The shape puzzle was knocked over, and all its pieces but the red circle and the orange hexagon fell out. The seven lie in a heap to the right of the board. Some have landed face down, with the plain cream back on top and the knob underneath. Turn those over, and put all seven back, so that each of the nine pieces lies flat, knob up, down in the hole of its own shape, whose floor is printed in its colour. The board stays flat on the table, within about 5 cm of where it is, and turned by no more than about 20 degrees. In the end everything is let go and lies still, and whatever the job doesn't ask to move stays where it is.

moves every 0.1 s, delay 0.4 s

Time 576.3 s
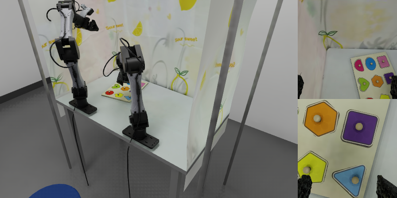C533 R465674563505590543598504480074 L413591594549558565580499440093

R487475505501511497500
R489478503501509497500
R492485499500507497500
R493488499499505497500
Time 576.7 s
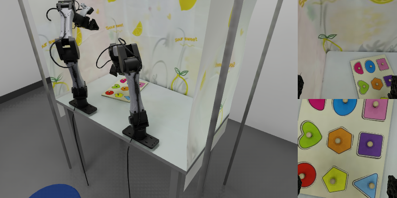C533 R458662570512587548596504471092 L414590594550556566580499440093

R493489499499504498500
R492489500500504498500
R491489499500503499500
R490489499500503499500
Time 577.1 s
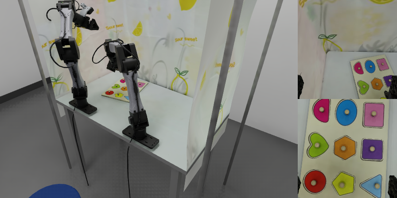C533 R455656572517585550593502464094 L414590594550556566580499440093

R490489500501503499500
R491489500501503499500
R493492498
R494494498
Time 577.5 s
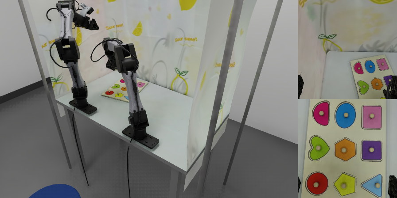C533 R454654574520585549592501461094 L414590594550556566580499440093

R495496497
R494495497
R494495497
R494495498
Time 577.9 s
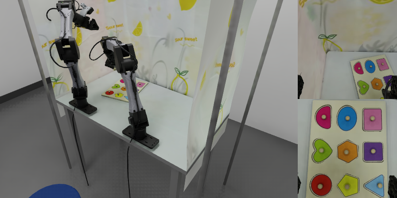C533 R453652575521584550591501459094 L414590594550556566580499440093

R494496498
R497499498
hold
hold
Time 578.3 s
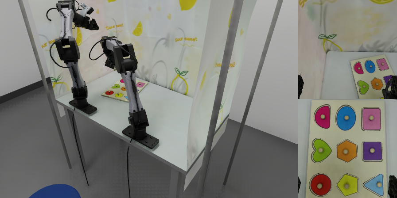C533 R452652574522584550591501458094 L414590594550556566580499440093

hold
hold
hold
hold
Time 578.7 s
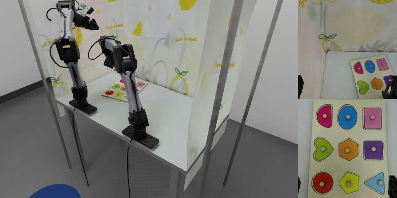C533 R451651574522584550591501458094 L414590594550556566580499440093

hold
hold
hold
hold
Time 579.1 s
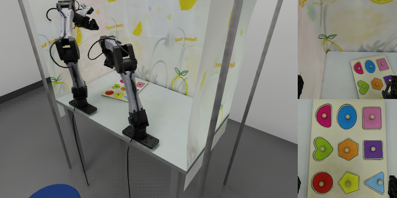C533 R451651574522584549591501458094 L414590594550556566580499440093

hold
hold
hold
hold
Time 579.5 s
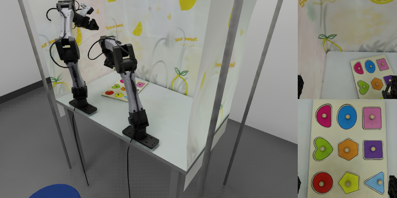C533 R451651574522584549591501458094 L414590594550556566580499440093

hold
hold
hold
hold
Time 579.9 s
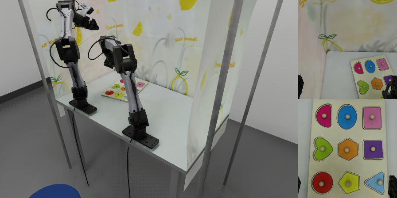C533 R451651574522584549591501458094 L414590594550556566580499440093

done
